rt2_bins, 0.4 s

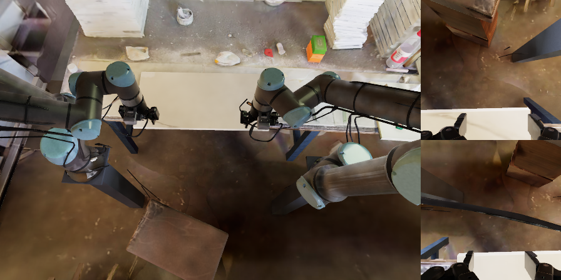R 173 -193 84, -1 0 -100, 0 100 0, 69. L 167 265 92, -1 0 -100, 0 100 0, 80. Camera -311 -25 1015, 41 1 -91, 4 -100 1

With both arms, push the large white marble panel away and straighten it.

0 128 128 128 128 128 128 0 128 128 128 128 127 128 1
